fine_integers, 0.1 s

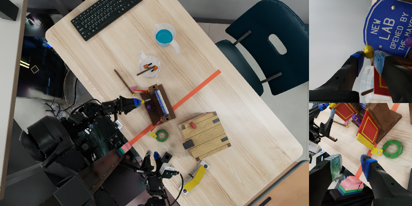R 161 -78 163, 47 72 -50, 49 -69 -53, 25. L 243 108 133, 88 -47 4, -6 -20 -98, 15. Camera 251 21 1074, 4 5 -100, 78 -62 0
16108,-7763,16279,-21985,-3592,-8653,2539,24345,10767,13336,-10979,14618,-17297,1483

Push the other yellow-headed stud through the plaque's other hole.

14860,-9815,14083,-22280,-4302,-9449,2616,25574,10623,10984,-11367,14612,-16389,0
